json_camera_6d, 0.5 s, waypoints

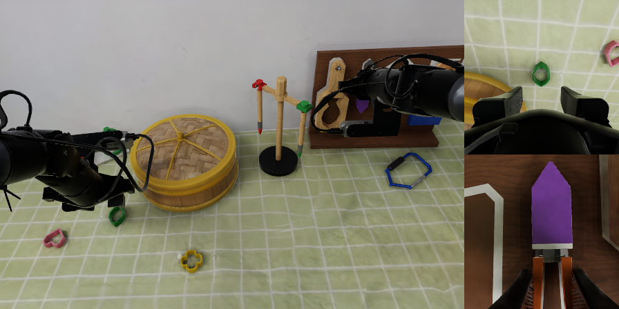R 272 -142 663, 9 -26 96, -100 2 10, 22. L -233 88 612, 3 41 91, -99 10 -1, 50. Camera 539, -7 -71 -70
{"right": {"position": [0.272, -0.142, 0.663], "rotation": [0.045, 0.965, 0.259, -0.995, 0.021, 0.095], "gripper": 0.022}, "left": {"position": [-0.233, 0.088, 0.612], "rotation": [0.094, 0.906, -0.414, -0.995, 0.100, -0.007], "gripper": 0.050}}

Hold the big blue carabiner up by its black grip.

{"right": {"position": [0.273, -0.141, 0.663], "rotation": [0.046, 0.966, 0.256, -0.995, 0.022, 0.096], "gripper": 0.034}, "left": {"position": [-0.233, 0.088, 0.612], "rotation": [0.094, 0.906, -0.414, -0.995, 0.100, -0.007], "gripper": 0.050}}
